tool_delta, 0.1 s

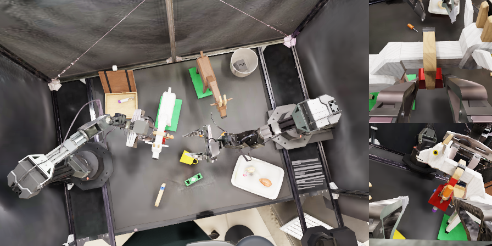R 15 1166 90, -97 25 -6, -15 -35 93, 70. L -117 1171 139, 71 69 -16, -22 0 -98, 33. Camera 1346, 1 99 15, 100 -1 0

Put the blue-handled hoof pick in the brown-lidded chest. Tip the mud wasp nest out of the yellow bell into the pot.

R503489498511494483501 L500500500500500500501
